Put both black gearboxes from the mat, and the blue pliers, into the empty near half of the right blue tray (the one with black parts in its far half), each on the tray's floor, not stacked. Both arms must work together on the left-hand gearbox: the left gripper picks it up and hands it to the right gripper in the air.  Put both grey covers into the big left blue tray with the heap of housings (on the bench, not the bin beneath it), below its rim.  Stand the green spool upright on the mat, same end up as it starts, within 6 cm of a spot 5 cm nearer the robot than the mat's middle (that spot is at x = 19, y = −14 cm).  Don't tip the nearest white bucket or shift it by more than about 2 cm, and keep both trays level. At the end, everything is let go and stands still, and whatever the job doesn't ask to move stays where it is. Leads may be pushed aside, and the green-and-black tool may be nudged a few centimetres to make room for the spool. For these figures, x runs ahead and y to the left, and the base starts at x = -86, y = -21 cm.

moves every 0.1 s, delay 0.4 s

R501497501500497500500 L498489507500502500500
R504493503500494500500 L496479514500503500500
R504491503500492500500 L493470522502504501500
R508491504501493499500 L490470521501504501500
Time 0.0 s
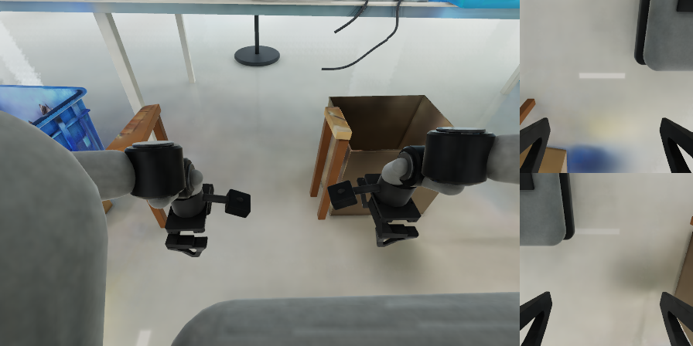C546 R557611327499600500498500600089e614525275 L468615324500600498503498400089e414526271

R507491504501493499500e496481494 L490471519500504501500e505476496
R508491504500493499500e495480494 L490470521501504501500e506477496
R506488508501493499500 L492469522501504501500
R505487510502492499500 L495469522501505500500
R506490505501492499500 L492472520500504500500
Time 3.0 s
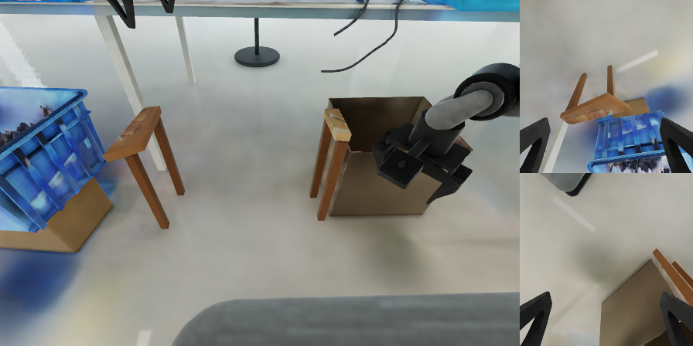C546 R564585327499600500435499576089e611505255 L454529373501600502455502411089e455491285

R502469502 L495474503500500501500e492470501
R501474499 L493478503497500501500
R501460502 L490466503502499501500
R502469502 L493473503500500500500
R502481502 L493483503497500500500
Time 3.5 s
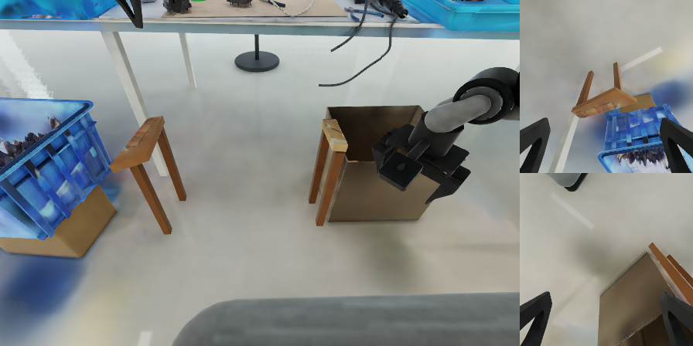C546 R567590328499600500434500575089e614506258 L457533378501600502452502412089e463494290

R502470502 L497476500498500501500
R501475500 L496479500497500501500
R502462502 L497465500501499501500
R502470502 L494473500498499500500
R502461502 L495465500501499500500
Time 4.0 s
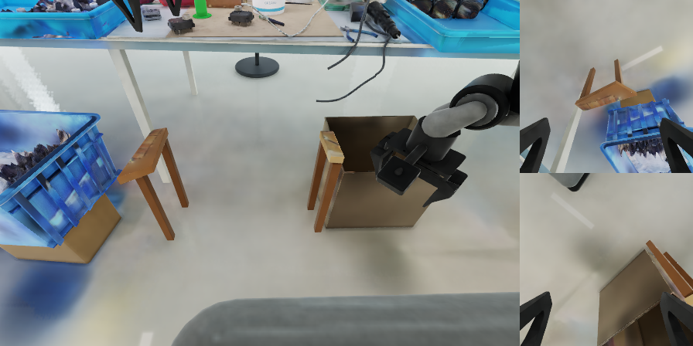C546 R563589330499600500433500574089e612504261 L451532379501600502453502412089e459492291

R502470502 L495473500498499500500
R502462502 L494465499500499501500
R502470502 L494474500498499501500
R502462502 L494466499500499501500
R502470502 L494474500498499501500
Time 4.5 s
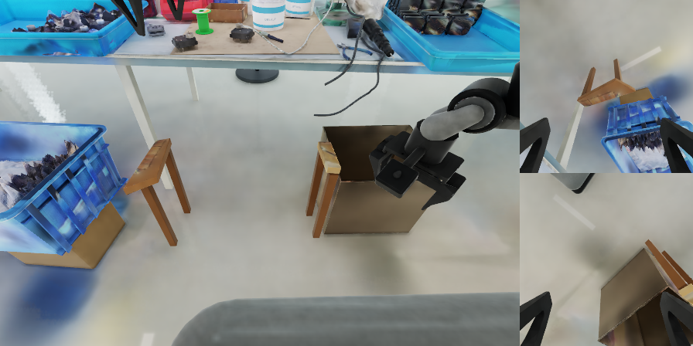C546 R564595329499600499434500575089e612510260 L454538381501600502451502413089e460498293

R501462502 L495466500500499501500
R502470502 L494474500498499500500
R502462502 L495465500500499501500
R502470502 L495473501498499500500
R502462502 L495465500500499501500
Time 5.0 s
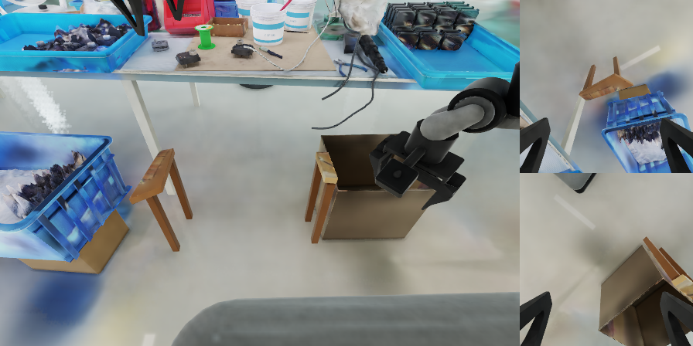C545 R566586329499600499434500575089e614501260 L455529379501600502452502412089e462489292

R502470502 L494474500498499501500
R502462502 L494466499500499501500
R502470502 L494474500498499500500
R502462502 L495466499500499501500
R502470502 L495474500498499501500
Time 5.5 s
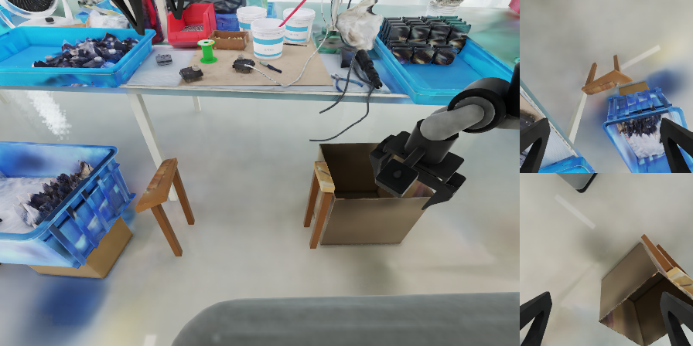C546 R566591327499600499435500576089e613506257 L456534379501600502450502413089e461494291

R502462502 L496466499500499501500
R502470502 L495474500498499500500
R502462502 L495466499500498501500
R502470502 L495474500498499500500
R502463501 L495468500500499501500
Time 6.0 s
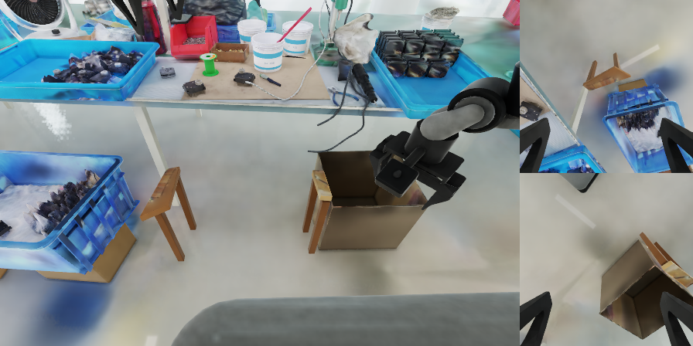C546 R564591333499600499434500575089e611506264 L454534385501600502451502413089e459494297

R502471502 L495475500498500501500
R502464502 L495467499500499501500
R502472502 L495475500498499500500
R502483501 L495486500
R502491502 L495494500
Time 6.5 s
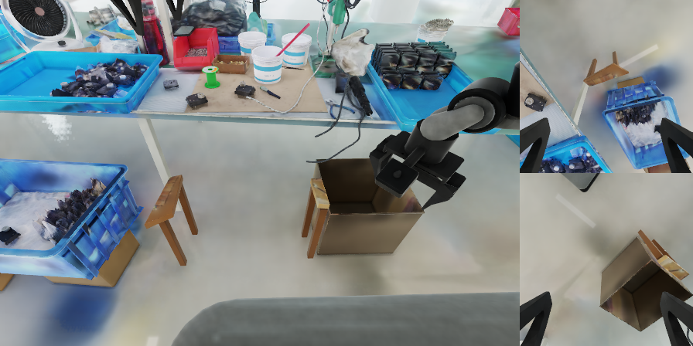C546 R564594326499600499433500574089e612509257 L452537375501600502453502412089e459497288

R502497501 L495500500
R502499501 L495501500
R503499501 L496501500
R502497501 L497499500
R501497502 L499498500
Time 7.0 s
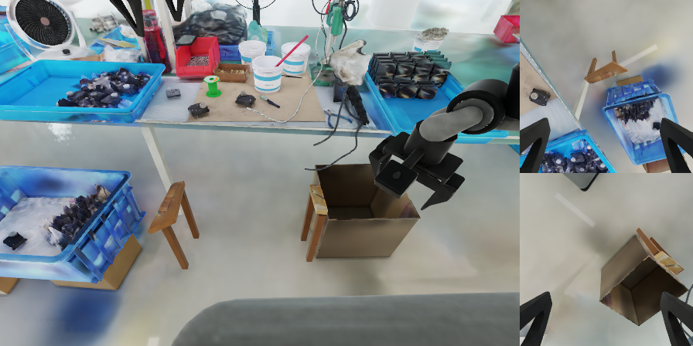C545 R565594329499600500434500575089e612509260 L454537380501600501451501413089e460496293

R501498501
hold
hold
hold
hold
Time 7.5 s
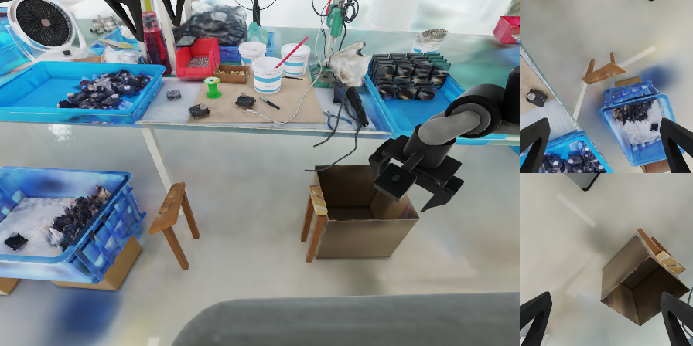C545 R565595328500600499436500577089e610509258 L453539381501600500451500413089e458497294

L500500501e500499501
L501504502500498499500e497500500
L502509503500495496500e492501499
L503515504500492495500e487502498
L500522504500489494500e483504497
L500527503500488494500e481505496
L498531501499486494500e478506495
L496535499499484494500e476506494
L493539496499482495500e475507492
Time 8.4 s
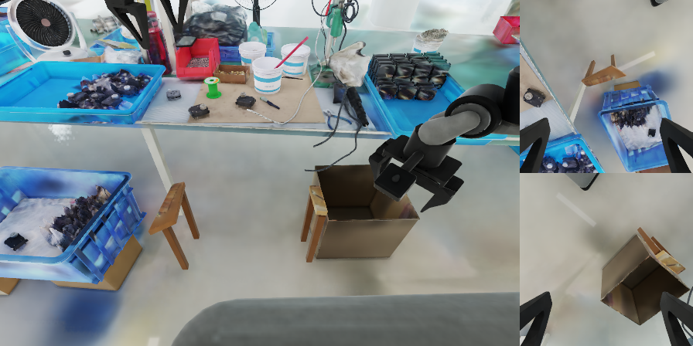C545 R565595328500600500436500576089e610509258 L454545382505600500459502409089e454498293

L491541491499482497500e475506490
L490543485499482498500e475506488
L488544480499481499500e476506487
L486543476498481500500e477506486
L485540472498482502500e479506486
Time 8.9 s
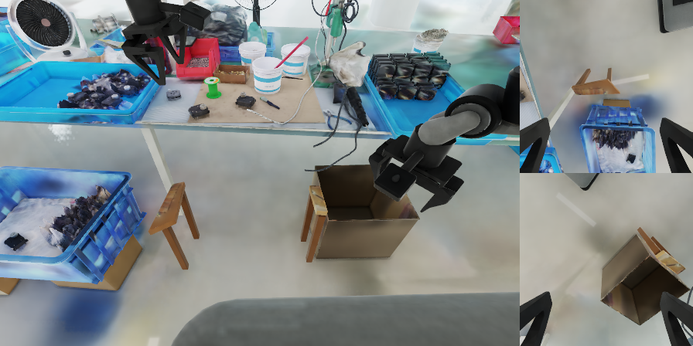C545 R565595328500600500436500576089e610509258 L453561382512599502482504402089e444501290

L486538469497484503500e480506486
L486533467497486504500e482505486
L487529467498487504500e485504486
L488523468498489504500e487502487
L490517473498491504500e490502490
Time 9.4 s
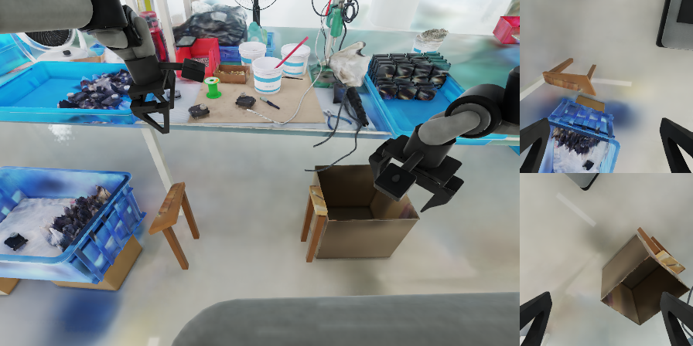C545 R565595328500600500436500576089e610509258 L448583371509599503513502401089e433505284

L493511480498493503500e493501493
L496507487499496502500e496500496
L499503494e498499498
L500500498
hold
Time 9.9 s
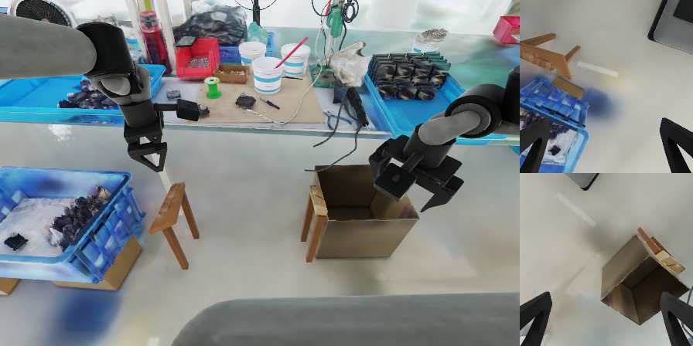C545 R565595328500600500436500576089e610509258 L442595357501600501531500405089e427507278

hold
hold
hold
hold
hold
hold
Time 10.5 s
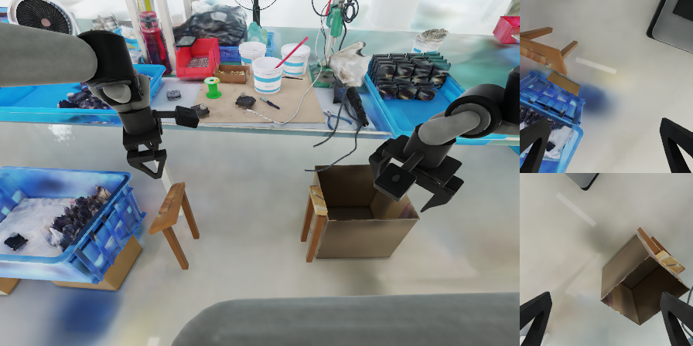C545 R565595328500600500436500576089e610509259 L442597355500600500533500406089e426507277

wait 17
B505502499
B509503499
B514505500
B517506500
B518507500
B518507501
B518507501
B518507500
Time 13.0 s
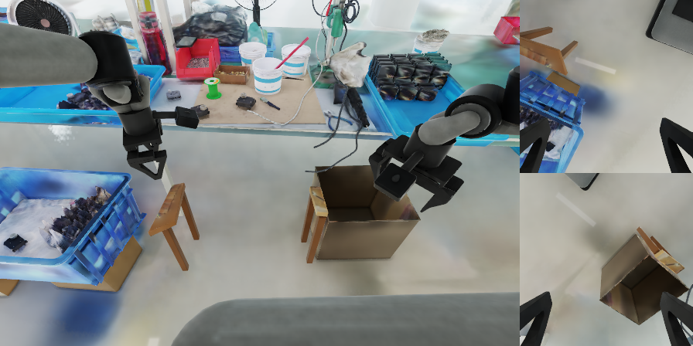C546 R569594327500600500435500576089e615508258 L446596353500600500534500406089e431506276

B518507500
B518507500
B519508500
B519508500
B519508500
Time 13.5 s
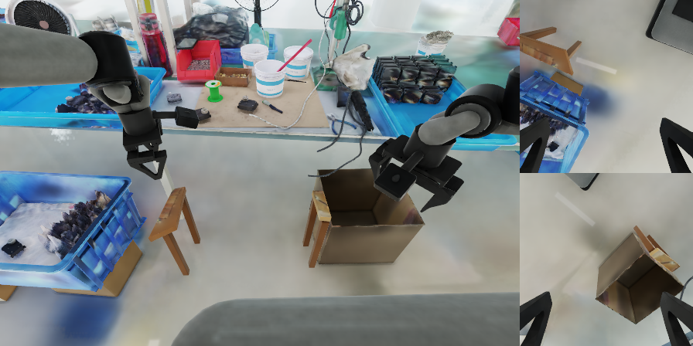C546 R563600330500600500435500576089e609513261 L440602355500600500534500406089e425512278

B518507501
B518507501
B518507500
B518507500
B518507500
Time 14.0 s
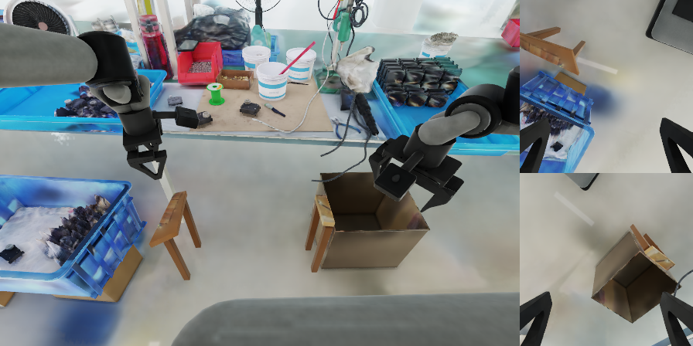C545 R567596333500600500434500575089e614510264 L444598357500600500535500406089e430508280

B518507500
B518507500
B518507501
B519507501
B519508500
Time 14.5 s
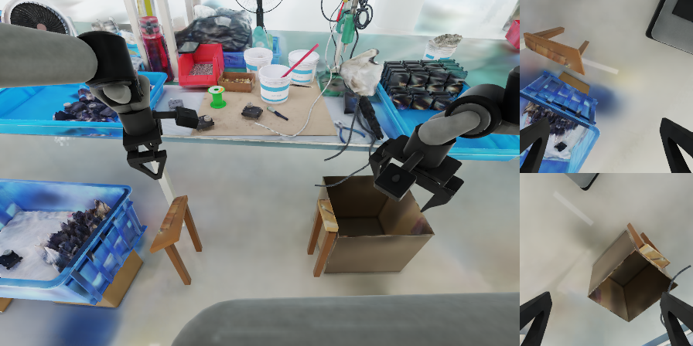C546 R565596328500600500435500576089e611510258 L442598354500600500534500406089e427508277

B519508500
B518508501
B518507501
B518507500
B518507500
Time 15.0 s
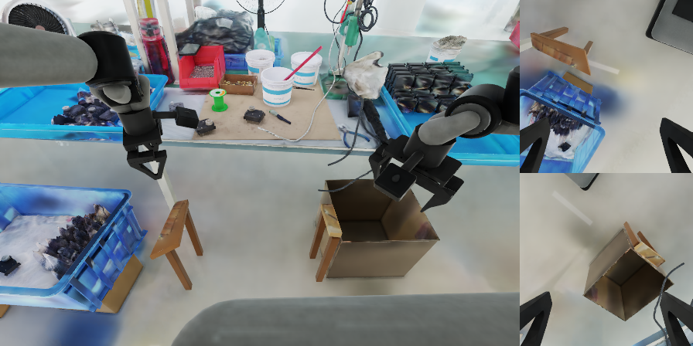C546 R563595329500600500435500576089e609509260 L439597354500600500534500406089e425507276

B518507500
B518507501
B518507501
B518507500
B518507500
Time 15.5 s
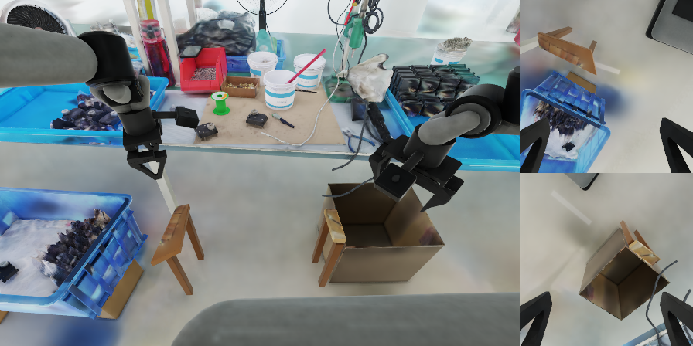C546 R567596330500600500434500576089e614510261 L444598354500600500535500406089e430508277

B519507501
B519507501
B519508501
B518508500
B518508500
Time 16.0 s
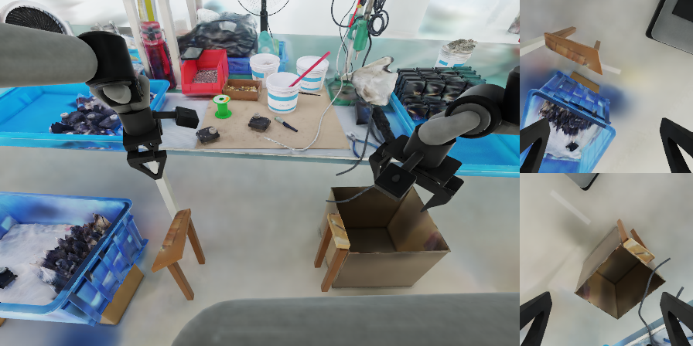C547 R566601327500600500435500576089e612514257 L443602353500600500534500406089e428513276

B518507500
B518507501
B518507501
B518507500
B518507500
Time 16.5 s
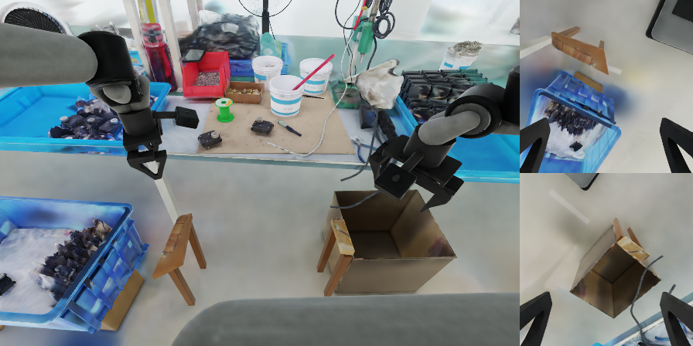C545 R564590328500600500435500576089e611504259 L441592352500600500535500406089e427502275

B519507501
B519507501
B519507500
B518508500
B518508500
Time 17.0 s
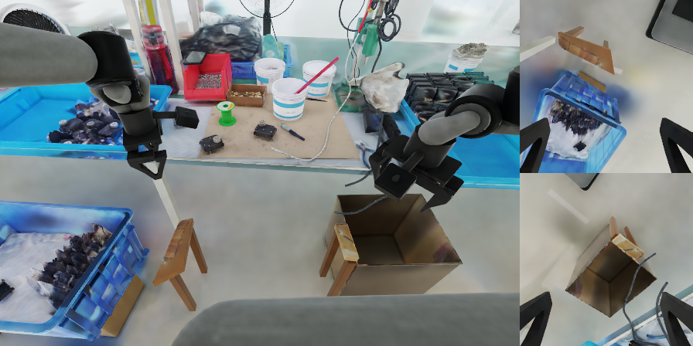C546 R566596327500600500435500576089e612509258 L443597353500600500534500406089e428508276

B518508500
B518507501
B518507501
B518507500
B518507500
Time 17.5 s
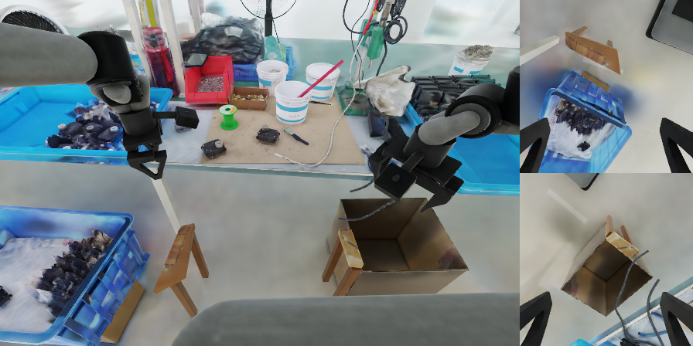C546 R566597329500600500434500575089e614511260 L443599353500600500536500407089e429509275

B519507501
B519507501
B519507501
B518507500
B518507500
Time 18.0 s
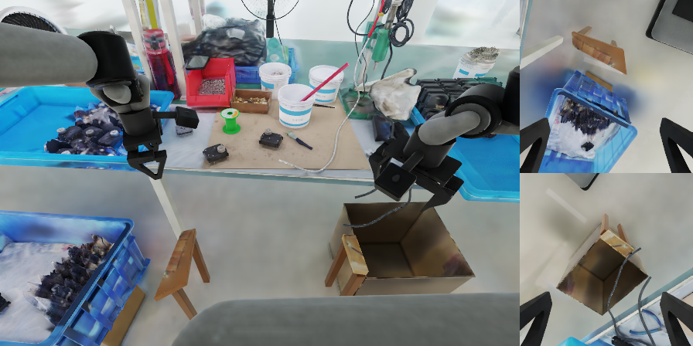C546 R567598327500600500435500576089e613511258 L443599352500600500535500406089e429510275

B518507501
B518507500
B518508500
B518508501
B518508501
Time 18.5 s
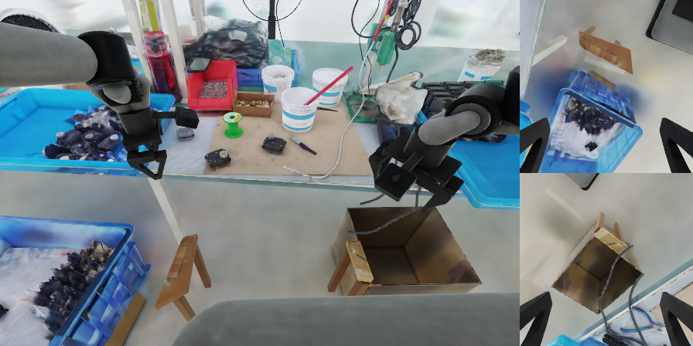C546 R565594328500600500435500576089e611507259 L441596353500600500534500406089e427506276

B519507501
B519507500
B519507500
B518507500
B518507500
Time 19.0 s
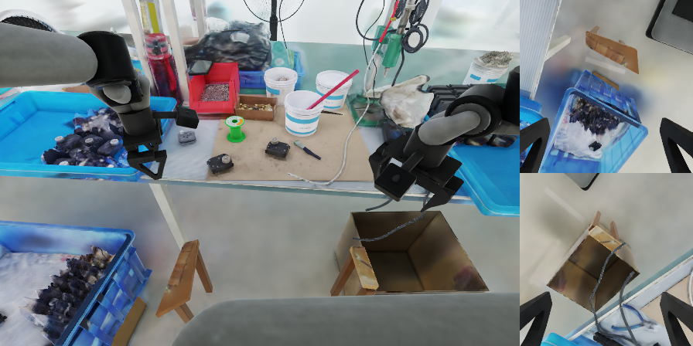C546 R564593328500600500434500575089e611506259 L441595353500600500535500406089e427505275

B518507501
B518507501
B518507500
B518507500
B518508501
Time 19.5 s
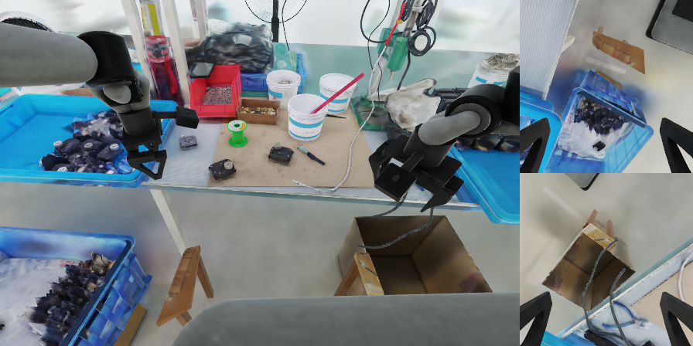C545 R565594327500600500436500577089e611507257 L442596354500600500533500406089e426506276

B519508501
B519508500
B519507500
B519507500
B518507501
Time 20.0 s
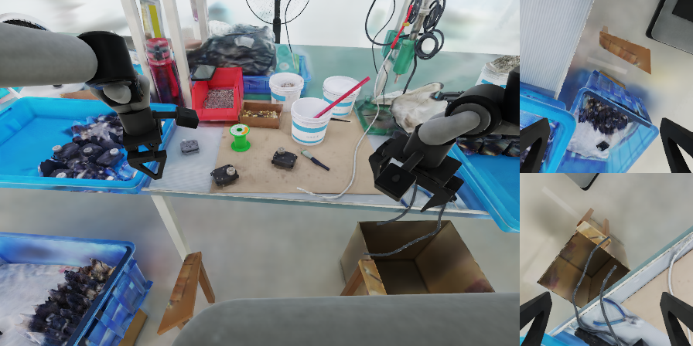C546 R563597328500600500434500575089e610511259 L439599352500600500535500406089e425509275

B518507501
B518506501
B519504500
B519503500
B519502500
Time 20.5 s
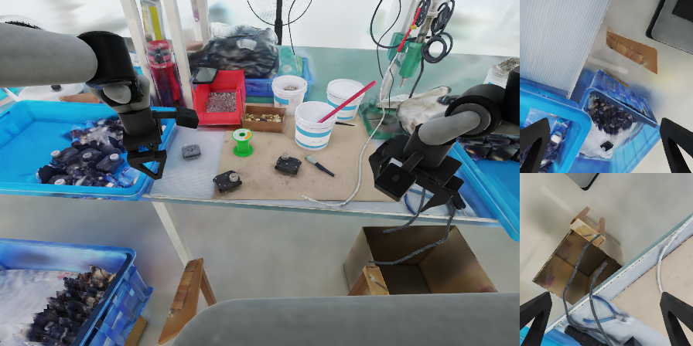C546 R567598330500600500435500576089e614512261 L444600355500600500535500406089e430510277

B519501500
B519501500
B520501500
B520501500
B520501500
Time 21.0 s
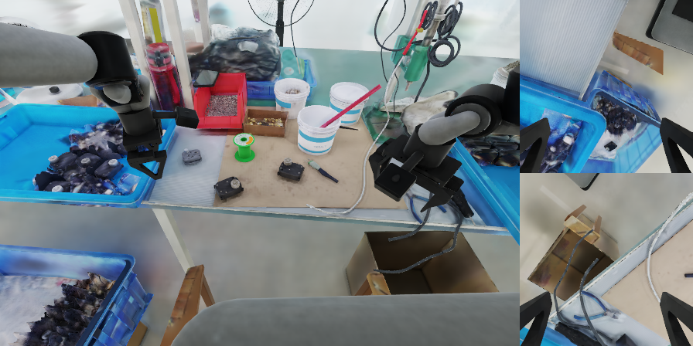C545 R567593329500600500435500576089e614506260 L444594354500600500535500406089e430505277

B520501500
B519501500
B519501500
B519501500
B519501500
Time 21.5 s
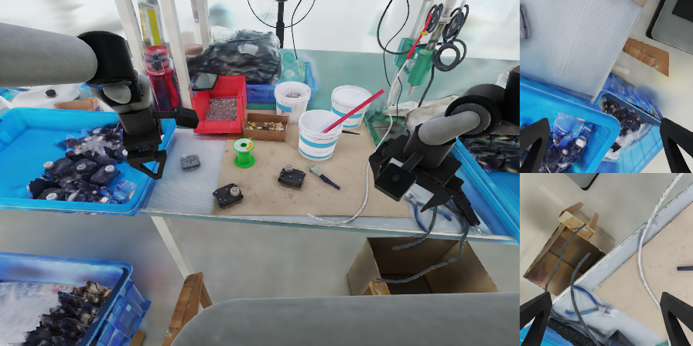C545 R564594330500600500434500576089e611508261 L441596354500600500535500406089e427506277

B520501500
B520502500
B520502500
B520502500
B519501500
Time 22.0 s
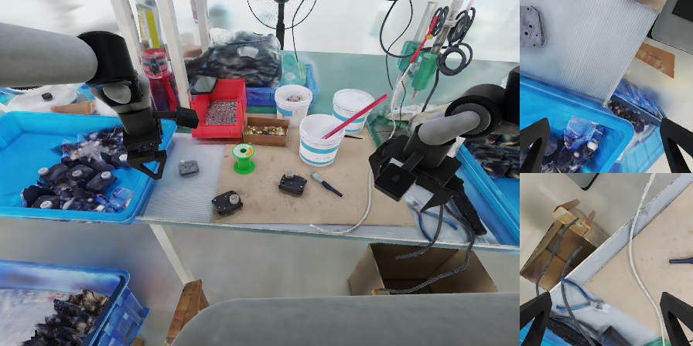C545 R565596329500600500434500575089e612510260 L442598353500600500535500406089e428508276

B519501500
B519501500
B519501500
B520501500
B520501500
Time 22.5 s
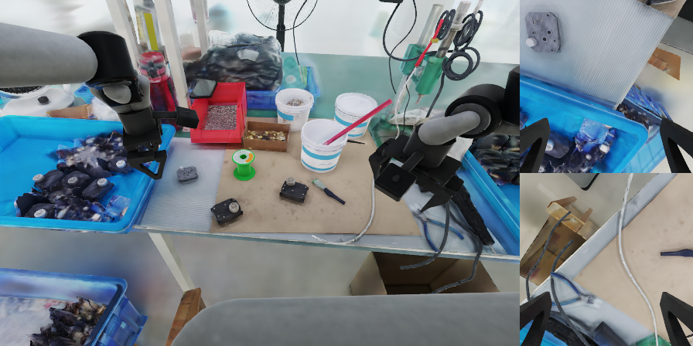C545 R567595329500600500435500576089e613508260 L443597354500600500534500406089e429507276

B520501500
B520501500
B519501500
B519501500
B519502500
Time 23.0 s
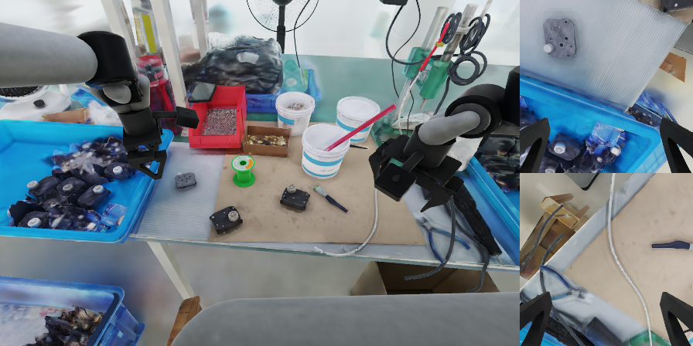C546 R565595326500600500435500576089e612508257 L442596351500600500535500406089e427507273

B519502500
B519502500
B520501500
B520501500
B520501500
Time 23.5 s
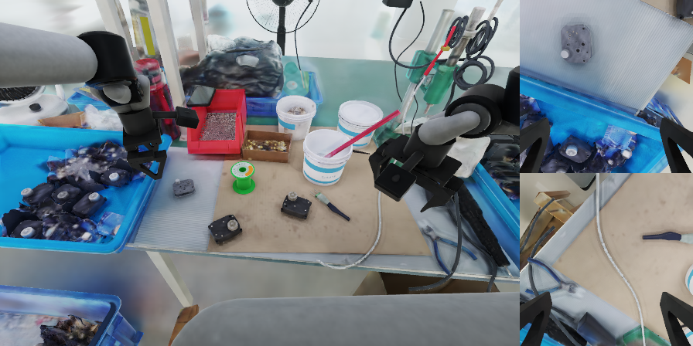C546 R570599330500600500434500575089e617513261 L447601354500600500535500406089e433511276

B520501500
B519501500
B519501500
B519501500
B519501500
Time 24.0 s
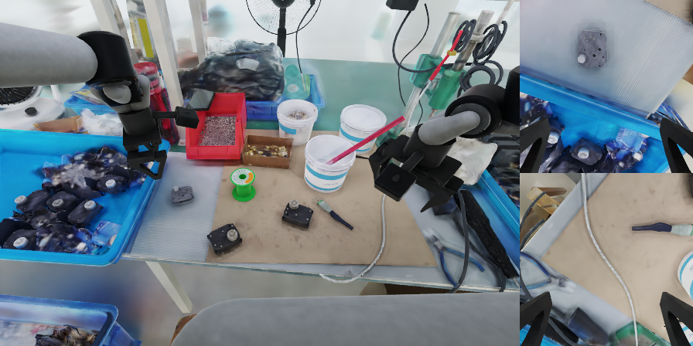C546 R566595331500600500434500575089e613509262 L442597355500600500535500406089e428507278

B519501500
B515501500
B510501500
B505502500
hold
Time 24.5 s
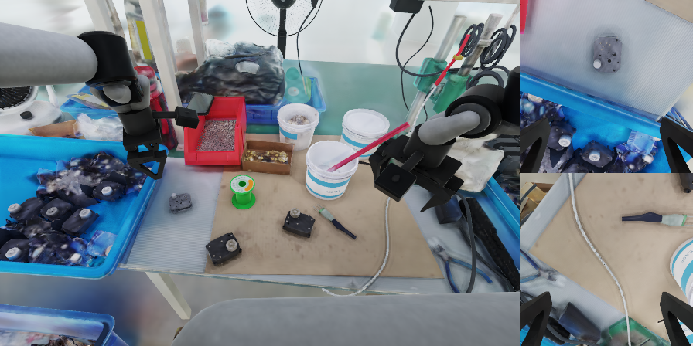C546 R566598328500600500435500576089e613511259 L443599353500600500535500406089e428510275

hold
hold
hold
R489504502501497499500 L501503499500500500479
R478510503502494498500 L502509498500500500479
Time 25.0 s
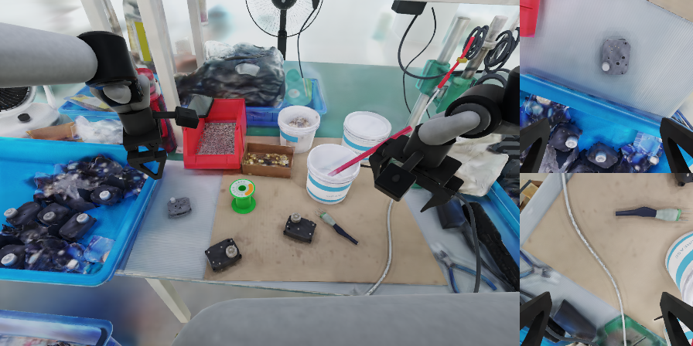C546 R565598329500600500435500576089e612512261 L442600354500600500535500406089e427510277

R467515502502491499500 L504514497499500499489
R464517500501489499500 L506517496
R466516502502490498500 L506517497
R465516502502490498500 L506517498
R465517501502490499500 L505517497
R465517502502490499500 L505517497
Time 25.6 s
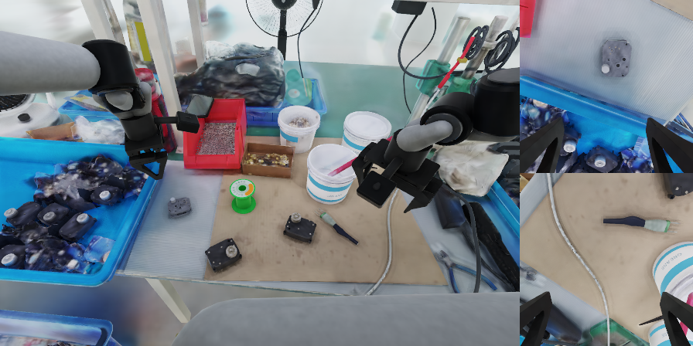C546 R558602331502600503429500570089e610514267 L442603354500600500535500406066e427512278

R466517502502491498500 L505517497
R467516502503491498500 L505517497
R470515501502491498500 L504516497
R475513501501493498500 L502513498
R480511502501495498500 L502510498500500500500
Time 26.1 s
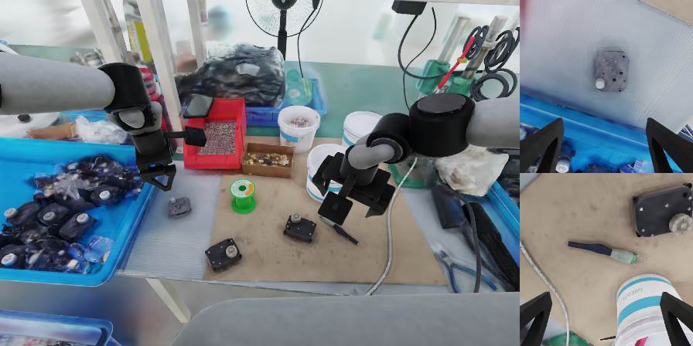C546 R539611333505599509417499556089e605522281 L445613353501600500534500406066e427516281

R489507500501497499500 L501505499
R492506499500497499500 L501505499
R492505500501497499500 L502505499
R491506500501497499500 L502505499
R491505498 L501504499
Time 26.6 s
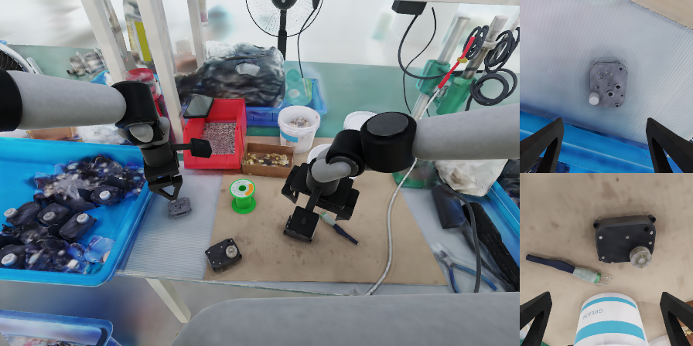C546 R528616334505599513411499547089e600527290 L446618352501600500534500406066e427519283

R494504500500499499500 L501503500
R496503500 L501503500
R496503500500498499500 L501502500
R497504500 L500502500
R496504499 L500502500
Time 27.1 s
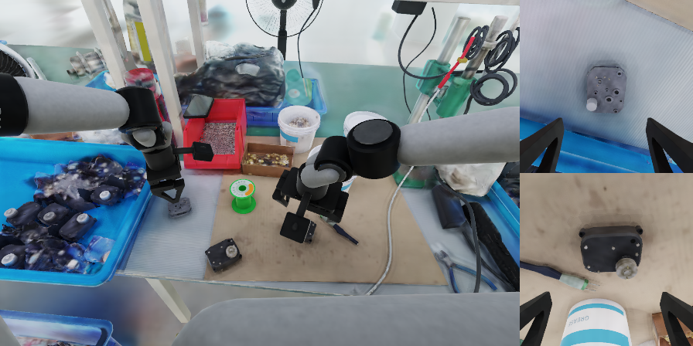C546 R524618334506599515410499543089e597530293 L447621352501600500534500406066e427520283

R497503498500498499500
R499502498
hold
hold
hold
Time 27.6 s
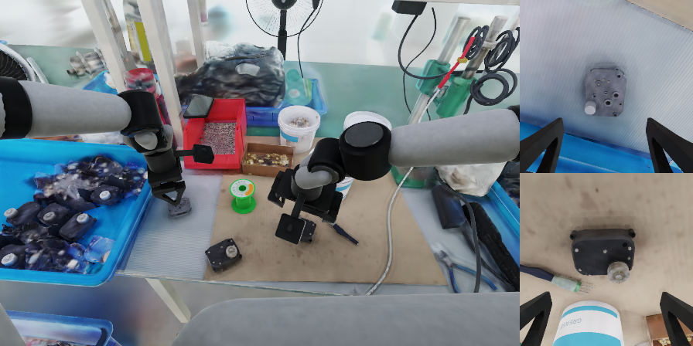C546 R522619334506599516409499541089e595531295 L447622352501600500534500406066e427521284

R501510499 L500509500500502500500
R502520499 L500519500500504500500
R502525497499499500500 L501525498499504500500
R500523498 L501523499
R498519499 L501520499
R498517499 L501518499
